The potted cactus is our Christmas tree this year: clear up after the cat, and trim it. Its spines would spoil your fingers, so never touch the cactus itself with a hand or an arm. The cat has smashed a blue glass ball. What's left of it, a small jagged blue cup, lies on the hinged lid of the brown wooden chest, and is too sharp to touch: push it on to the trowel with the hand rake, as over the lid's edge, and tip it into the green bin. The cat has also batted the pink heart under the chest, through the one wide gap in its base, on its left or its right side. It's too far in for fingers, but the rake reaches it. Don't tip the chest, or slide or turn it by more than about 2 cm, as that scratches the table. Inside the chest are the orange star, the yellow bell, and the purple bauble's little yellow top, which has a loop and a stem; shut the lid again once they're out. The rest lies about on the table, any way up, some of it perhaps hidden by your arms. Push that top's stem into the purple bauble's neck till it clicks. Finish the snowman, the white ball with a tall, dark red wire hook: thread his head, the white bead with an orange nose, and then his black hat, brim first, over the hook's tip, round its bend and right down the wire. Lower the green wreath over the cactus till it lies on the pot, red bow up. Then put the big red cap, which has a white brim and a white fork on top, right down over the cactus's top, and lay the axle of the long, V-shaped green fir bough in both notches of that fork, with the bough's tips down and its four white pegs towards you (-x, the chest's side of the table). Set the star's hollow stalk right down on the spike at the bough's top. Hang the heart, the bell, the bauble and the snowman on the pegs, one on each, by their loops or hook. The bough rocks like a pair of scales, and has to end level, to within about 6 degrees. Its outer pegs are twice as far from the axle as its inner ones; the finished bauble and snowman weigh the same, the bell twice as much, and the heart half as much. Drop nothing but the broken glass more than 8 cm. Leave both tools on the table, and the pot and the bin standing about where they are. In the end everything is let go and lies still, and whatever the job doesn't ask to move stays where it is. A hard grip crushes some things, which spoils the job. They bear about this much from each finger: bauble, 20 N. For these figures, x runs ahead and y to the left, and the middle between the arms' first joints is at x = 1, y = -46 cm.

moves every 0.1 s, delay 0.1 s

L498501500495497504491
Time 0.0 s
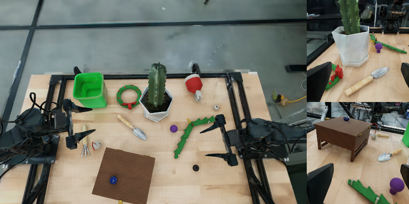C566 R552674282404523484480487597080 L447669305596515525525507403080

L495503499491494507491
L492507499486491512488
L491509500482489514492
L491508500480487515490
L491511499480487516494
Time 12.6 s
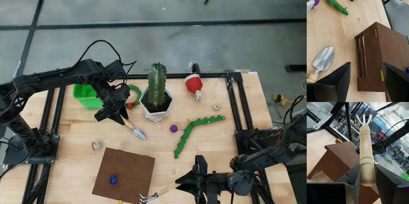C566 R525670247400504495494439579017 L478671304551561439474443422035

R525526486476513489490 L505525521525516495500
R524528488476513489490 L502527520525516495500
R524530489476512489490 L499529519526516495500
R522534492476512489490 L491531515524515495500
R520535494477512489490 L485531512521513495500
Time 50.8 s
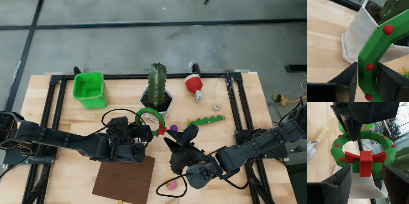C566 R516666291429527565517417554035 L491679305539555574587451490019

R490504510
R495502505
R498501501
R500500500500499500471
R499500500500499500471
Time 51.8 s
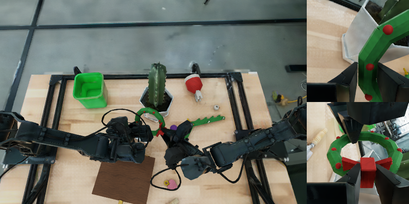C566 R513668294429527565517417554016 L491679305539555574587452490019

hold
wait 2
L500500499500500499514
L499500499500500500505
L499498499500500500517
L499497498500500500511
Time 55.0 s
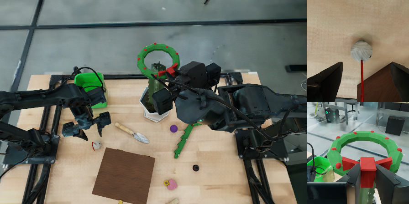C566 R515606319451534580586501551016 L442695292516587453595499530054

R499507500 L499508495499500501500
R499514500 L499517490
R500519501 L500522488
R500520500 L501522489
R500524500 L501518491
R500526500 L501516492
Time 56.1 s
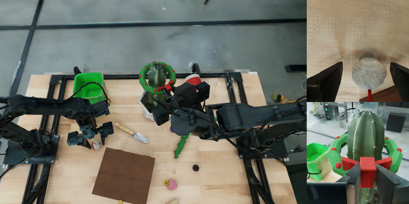C566 R515632319451534580586501551016 L443708285515587452595500530054

R500541500 L500500499500500501467
R499541500 L500500500500500500478
R500540500 L500500501500500500489
R500541500 L499500500500500500489
R499540500 L499499499500500500489
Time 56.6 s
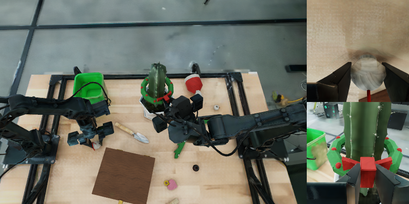C566 R515652319451534580586501552016 L443708285514587452595501530033

R499532499 L500494500
R500524500 L500488499
R501517501 L500480500
R500513500 L499477500
R500512500 L501479501
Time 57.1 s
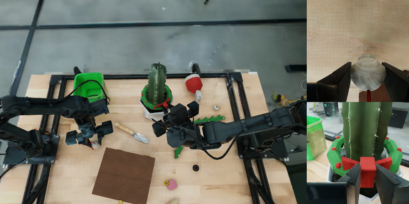C566 R515665319451534580586501552016 L443702285515587452595500530033

R500513500 L500483500
R501508500 L500490500
R501504500 L500496500
hold
hold
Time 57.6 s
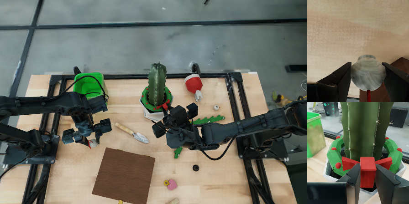C566 R515668319451534580586501552016 L443696285514587452595501530033

hold
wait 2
R500501500500500500514 L500495501500496500490
L500490503500491500490
R502499498500500501511 L499491506499483500490
R503498496 L499494508499478500490
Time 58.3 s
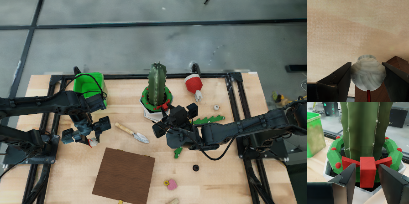C566 R516669319451534581586501552028 L443694286519587454592500538033

R506497490 L499497509499475499490
R509494485 L501500510499473499490
R512492477 L500504511499473499490
R514490473499500500500 L500506510499474499490
R511491482500498499500 L499509508499479500490
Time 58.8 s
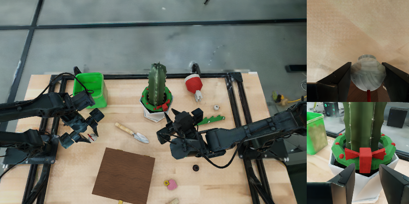C566 R520666311451534580586501552028 L443694291538586466567500574033

R507493493501497498500 L499512507499483500490
R506496507503490494505 L500517504500489500490
R506497513504483490505 L500521502500494500490
R507499517505478487505 L500522501
R508500517506475486500 L500521500
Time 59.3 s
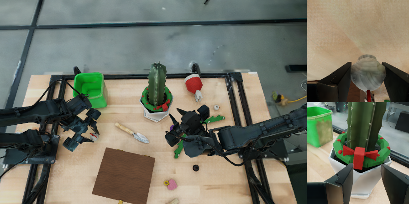C566 R524663312442536573575490565033 L442701293544586474550500587033

R510500517506474486500 L500516500
R510500516506474486500 L499511499
R510501516506475486500 L499505500
R511502516507475485500 L499503499
R511502514507474485500
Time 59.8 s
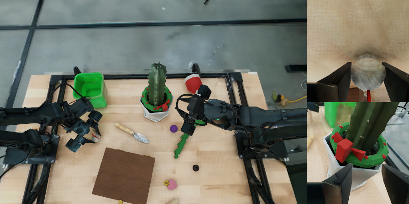C566 R529664321425547547537470588034 L442707293544586475549500587033

R511501513506473486500
R511501513506474486506
R512503514506474486506
R513504514506475486505
R513503514506475486500
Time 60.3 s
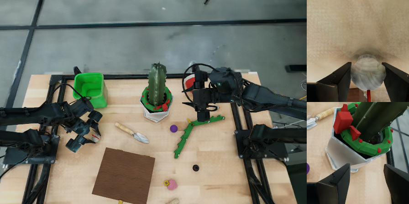C566 R535665328424562518487457589040 L442707293544586475549500587033

R513504512506474486500
R514505512506474486500
R514505513506474486500
R514505513506475486500
R514506512506475485500
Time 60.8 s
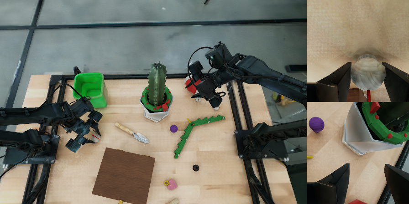C566 R542668335439579494440458568041 L442707293544586475549500587033

R514506513506475486500
R515507513506475486505
R516508513505475486505
R516509512506475485500
R516511512506475485500
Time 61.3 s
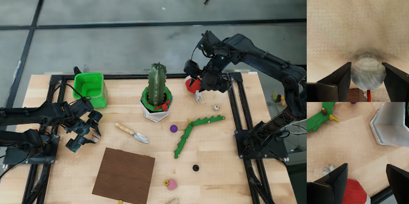C566 R549671342466592481409472530046 L442707293544586475549500587033

R517514511506475485500
R518516510505475485500
R516519507505477487500
R515522506504479488500
R510523502503486492500
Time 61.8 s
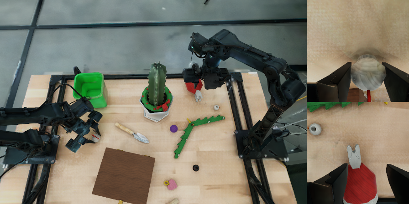C566 R558679347497598482401494487046 L442707293544586475549500587033

R507523500501492495500
R503515499500497498500
R501505499
hold
hold
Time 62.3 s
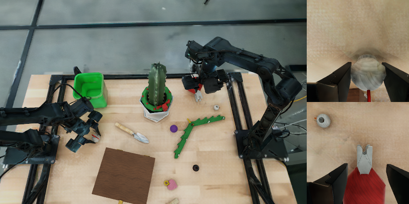C566 R560686347504599484403501477046 L442707293544586475549500587033

hold
hold
R500508500 L500499501500500499514
R500518497
R500523496500500499500 L500500500500500500514
R500524496 L500499500500500500505
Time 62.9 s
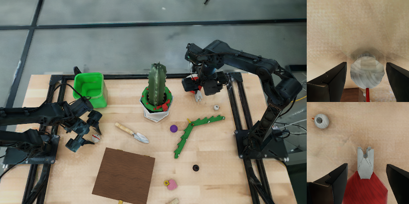C566 R560690346504599484403500477046 L442707293545586474549500587046

R501520497 L498495502500500500506
R501516499 L497492503
R500512499 L494486503
R500510499 L492481505
R500505499 L490480505
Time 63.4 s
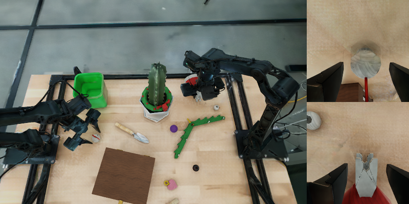C566 R560698345505599485403501477046 L441703294545586475549500587052

R500502499 L491481504
R499500500500499500466 L495489503
R500500500500500500465 L498496501
R500500500499500500477
R500500500500500500488
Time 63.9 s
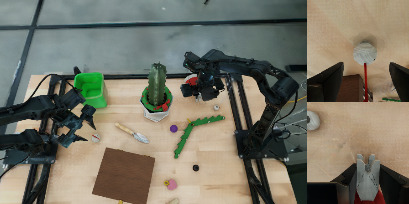C566 R560699345505599485403501477024 L438697296544586474549500587052

R500500499500500500488
R500500500500500500488
R499493500
R500487501
R500481500
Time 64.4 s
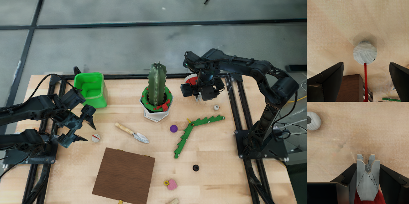C566 R560698345505599484403501477024 L438697296545586474549500587052

R500477499
R499478500
R500482500
R500491500
R500497500
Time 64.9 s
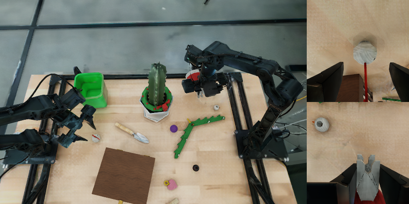C566 R560688345505599484403501477024 L438697296545586474549500587052

hold
hold
R499487500499504503490
R498473499498507507490
R493458499498514514490
R489451498497518519490
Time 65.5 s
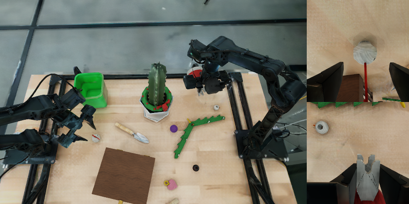C566 R560681345498598482402495483024 L438697296545586474549500587052

R487449498495520521490
R487451497495520521490
R487453496495521521490
R487455496495520520490
R486455497496520521490
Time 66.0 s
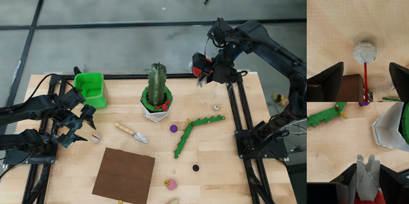C566 R554657343458589482410462520024 L438697296545586474549500587052

R485455496495520521490
R485456496495520521490
R486457497495520520490
R486457497495520521490
R485459496495520521490
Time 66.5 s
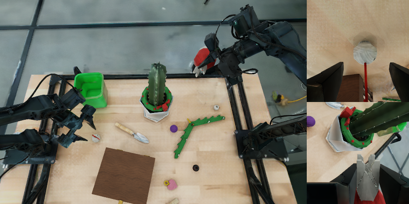C566 R546636342427568496441438552024 L438697296545586474549500587052

R485460496495520521490
R485460496495520521490
R486460497495520521490
R486461498495520520490
R485463498494520520490
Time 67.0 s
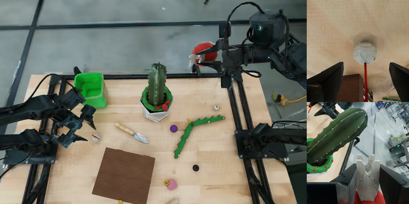C566 R538616340410539521487431571024 L438697296545586474549500587052

R485463497495520521490
R485464497494521522490
R486466497494521521490
R486467498495521521490
R485467498495521521490
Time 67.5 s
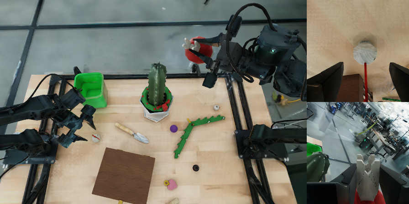C566 R530598337415511551536443574024 L438697296545586474549500587052

R484469497494520521490
R483472496494520521490
R483475496495521520490
R482477495495520520490
R480483495494520520490
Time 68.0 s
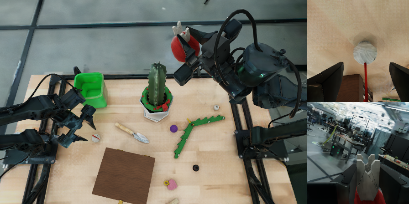C566 R521584335438491578576468557024 L438697296545586474549500587052

R479486494495520521490
R479497494495517518490
R481505495496514514490
R485513496498509508490
R488518496499505505490
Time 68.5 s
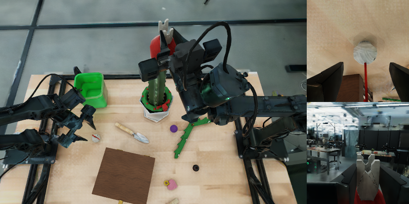C566 R510582331467484593594498533024 L438697296545586474549500587052

R494511498
R497504500
hold
hold
hold
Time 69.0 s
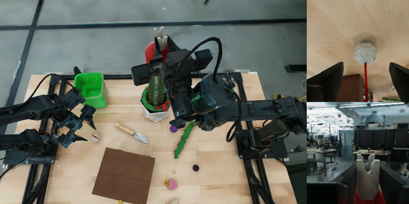C566 R508585331471484594596500530024 L438697296545586474549500587052

hold
R500504500
R499510500
R498516499
R499517500
R500519500
R500519500
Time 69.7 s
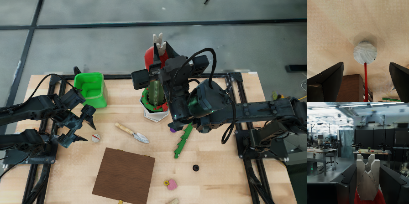C566 R508592331471484594596500530024 L438697296545586474549500587052

R500520500
R499520499
R499520500
R499520500
R499517500
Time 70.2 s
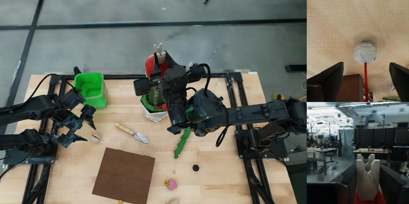C566 R508601331471483594596501529024 L438697296545586474549500587052

R500514499
R500511499
R500509500
R499508499
R500508500
